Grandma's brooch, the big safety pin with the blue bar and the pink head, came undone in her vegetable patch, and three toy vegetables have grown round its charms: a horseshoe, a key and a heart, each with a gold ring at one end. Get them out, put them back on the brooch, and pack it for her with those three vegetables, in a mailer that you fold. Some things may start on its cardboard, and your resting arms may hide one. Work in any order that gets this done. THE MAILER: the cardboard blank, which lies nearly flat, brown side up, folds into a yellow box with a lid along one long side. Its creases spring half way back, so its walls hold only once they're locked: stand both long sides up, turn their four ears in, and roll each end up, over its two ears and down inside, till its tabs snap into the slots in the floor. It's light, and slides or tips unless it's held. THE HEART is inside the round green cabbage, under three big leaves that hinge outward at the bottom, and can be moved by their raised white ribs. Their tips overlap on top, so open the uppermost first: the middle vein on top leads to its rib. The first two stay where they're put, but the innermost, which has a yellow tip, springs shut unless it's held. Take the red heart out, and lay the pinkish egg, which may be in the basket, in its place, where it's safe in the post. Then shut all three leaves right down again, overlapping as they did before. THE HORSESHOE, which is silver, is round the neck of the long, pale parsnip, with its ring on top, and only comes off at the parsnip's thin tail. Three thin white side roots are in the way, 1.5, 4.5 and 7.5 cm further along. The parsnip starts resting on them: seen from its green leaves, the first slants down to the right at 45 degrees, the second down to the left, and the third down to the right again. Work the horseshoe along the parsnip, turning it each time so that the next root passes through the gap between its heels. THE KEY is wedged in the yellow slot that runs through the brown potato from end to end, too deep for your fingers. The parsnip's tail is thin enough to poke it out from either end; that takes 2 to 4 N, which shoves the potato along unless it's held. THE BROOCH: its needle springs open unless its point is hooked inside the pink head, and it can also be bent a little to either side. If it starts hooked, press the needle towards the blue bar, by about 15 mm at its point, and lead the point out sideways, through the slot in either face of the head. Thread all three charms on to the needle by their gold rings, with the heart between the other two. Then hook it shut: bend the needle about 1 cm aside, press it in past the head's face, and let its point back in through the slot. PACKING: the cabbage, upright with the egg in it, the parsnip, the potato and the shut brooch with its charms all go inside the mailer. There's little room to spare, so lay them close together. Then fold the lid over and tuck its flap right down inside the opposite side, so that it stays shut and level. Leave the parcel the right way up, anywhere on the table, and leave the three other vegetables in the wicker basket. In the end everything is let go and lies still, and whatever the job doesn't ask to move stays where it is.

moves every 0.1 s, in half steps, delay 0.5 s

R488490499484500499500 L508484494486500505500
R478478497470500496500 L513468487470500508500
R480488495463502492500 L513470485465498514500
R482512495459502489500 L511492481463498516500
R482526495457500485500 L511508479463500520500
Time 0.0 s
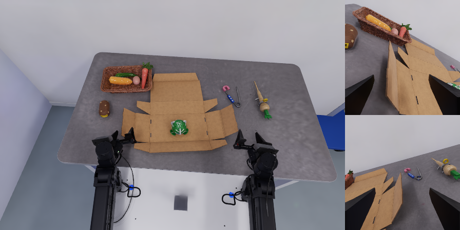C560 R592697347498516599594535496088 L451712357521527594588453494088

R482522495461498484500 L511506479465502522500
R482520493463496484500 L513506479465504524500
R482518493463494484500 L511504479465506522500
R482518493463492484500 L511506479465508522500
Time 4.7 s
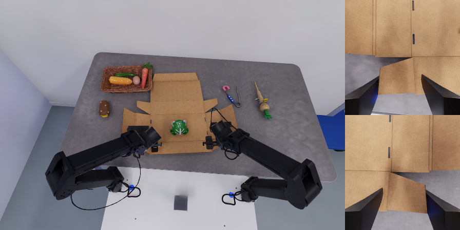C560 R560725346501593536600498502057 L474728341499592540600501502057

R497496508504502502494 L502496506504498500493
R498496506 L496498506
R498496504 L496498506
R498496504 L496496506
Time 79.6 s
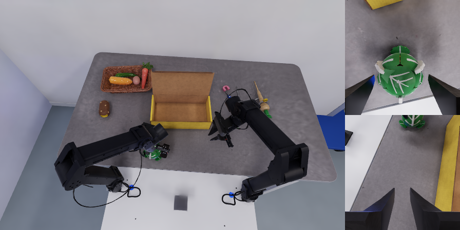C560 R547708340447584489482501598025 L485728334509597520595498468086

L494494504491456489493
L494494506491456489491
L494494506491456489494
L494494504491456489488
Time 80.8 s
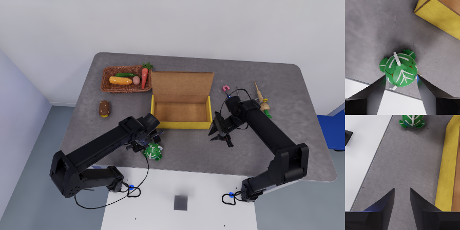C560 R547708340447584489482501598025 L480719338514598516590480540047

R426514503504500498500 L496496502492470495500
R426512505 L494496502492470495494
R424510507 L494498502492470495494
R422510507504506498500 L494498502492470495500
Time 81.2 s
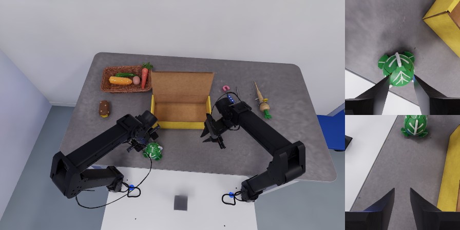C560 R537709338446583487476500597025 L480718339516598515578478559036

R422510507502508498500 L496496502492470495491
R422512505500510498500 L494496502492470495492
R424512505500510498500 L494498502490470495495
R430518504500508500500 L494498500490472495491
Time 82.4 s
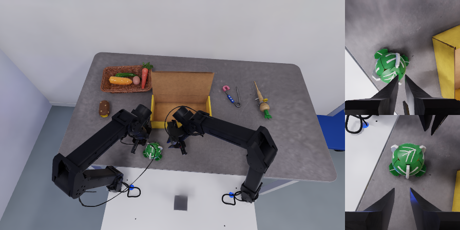C560 R499718334448584486479503598025 L477716342521597512537481591009

R495500508 L492496502486458493495
R495500508 L492496502484458493500
R495500508 L494496502484456493500
R495502508 L494496502484456493500
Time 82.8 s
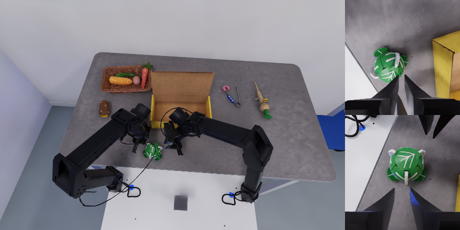C560 R496719334448584486481504598025 L477715343521597511527483595009

R495500508 L494494502484456495500
R494500506 L494498500488472497500
R496500506 L498500496492488499500
R496502504 L498502494494496500500
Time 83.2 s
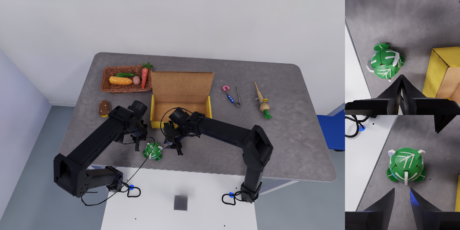C560 R495719334448584487481504598025 L476714344524597510501490599000

R496502504 L500502494
R496502504 L498502494
R496502504 L498502494
R496502504 L498502494
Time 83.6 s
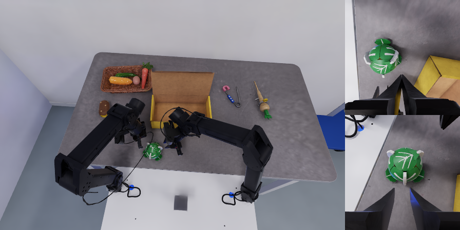C560 R495719335448584487481503598025 L474713346525597509480496598000

R498500504 L498502494
L500502494
L500502496
hold
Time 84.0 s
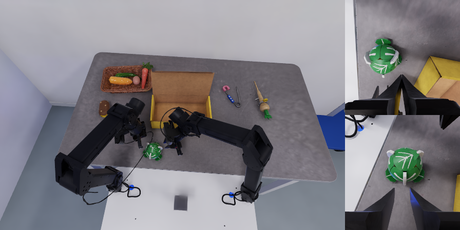C560 R495719335448584488481503598025 L474713346525597508480497598000

hold
R490508501502502500500
R484514499500504500500
R482516497
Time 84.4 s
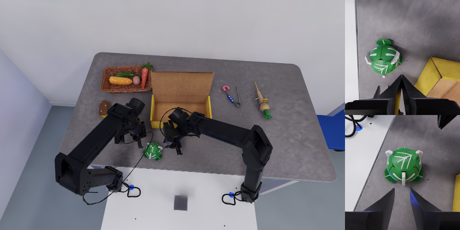C560 R495720335448585488482502598025 L474714345524597508479498598000

R488514497500504500500
R490512499500504500500
R490514499
R492514499
R496510496
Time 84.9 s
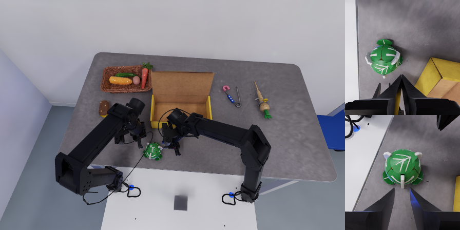C560 R493721335448585489483502598025 L474714345524597507479498598000

R498506498500502500475
R500504498500500500475
R500502500500500500488
R502502498500500500495
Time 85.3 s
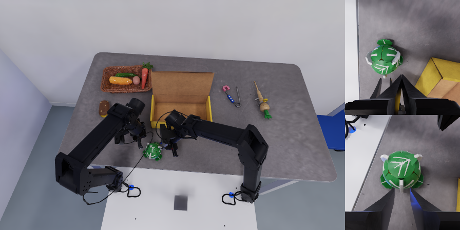C560 R491723335447584490485502599025 L474714345524597507479498598000

R502502498500500500495
R502502498500500500495
R502506498
R502508498
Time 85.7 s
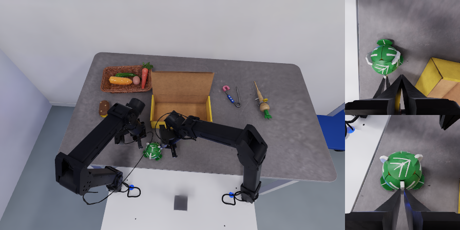C560 R490724335447584491485502599006 L474714345524597507479498598000

R500506498
R502506498
R502506498
R502508498
R502508500
R502506500
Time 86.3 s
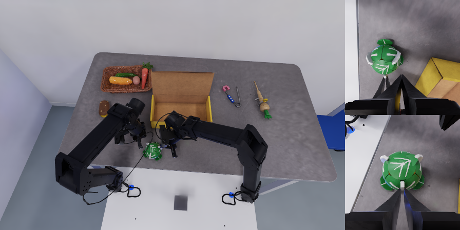C560 R490724335447584491485501599006 L474714345524597507479498598000

R502506498
R502508498
R502508498
R502506498
R502506500
R502508498
R502508498
R502506498 L509526487500498500500
R502506498 L521550477500494500500
R502508498 L524560474500492500500
R502506498 L515550491504494500500
R502506500 L504546502
R502508498 L500528506
R502506498 L500512506
R502506498 L491510511
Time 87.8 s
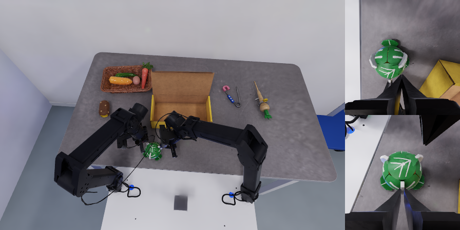C560 R490724335446584491485501599006 L477720341525597506478500598000

R502508498 L481508519
R502508498 L476512526
R504508498 L473514524
R504508498 L477512519
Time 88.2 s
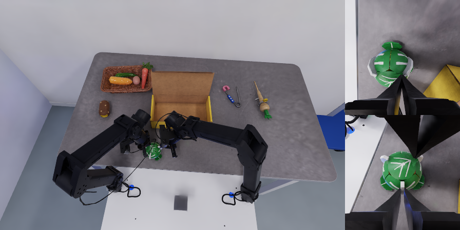C560 R490724335446584491485501599006 L478725340525597507477499597000

R504508498 L483512515502502506500
R504508498 L483516511500502506500
R504508498 L485518511
R504508500 L487518509
